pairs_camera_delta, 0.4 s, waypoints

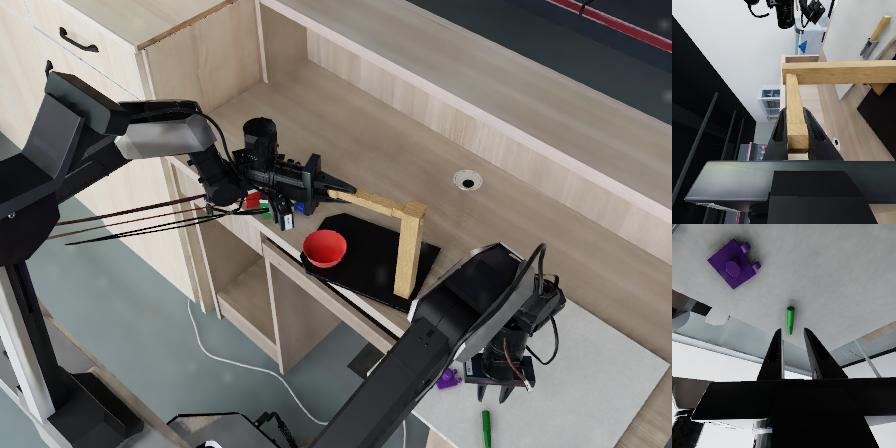R 249 276 1086, -1 76 65, 100 6 -5, 27. L 24 -51 1176, 94 26 -24, 0 66 75, 18. Camera 1073, 0 -66 -75

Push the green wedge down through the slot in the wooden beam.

R: position x=+0 y=+0 z=+0 rotation rx=+0.0 ry=+0.0 rz=+0.0 grip=-1 | L: position x=+11 y=+4 z=-4 rotation rx=-0.1 ry=-0.1 rz=+0.2 grip=-18
